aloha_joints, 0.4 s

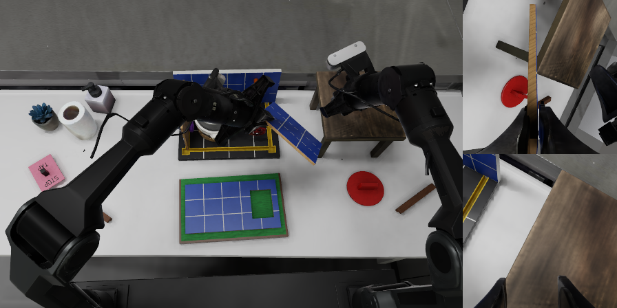R joints 6 91 -85 2 57 -22, 408 -247 252, 50 9 -86, 42 -89 14, 31. L joints -39 106 -100 -31 50 -57, 344 -69 279, 25 -67 -69, 40 -58 71, 6. Camera 3 5 849, 42 -1 -91, -2 -100 0
[-0.686, 1.846, -1.738, -0.534, 0.874, -0.987, 0.06, 0.101, 1.588, -1.485, 0.039, 0.992, -0.383, 0.33]

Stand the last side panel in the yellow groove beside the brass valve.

[-0.656, 1.927, -1.734, -0.650, 0.934, -0.953, 0.00, 0.369, 1.495, -1.480, -0.214, 1.117, -0.169, 0.33]
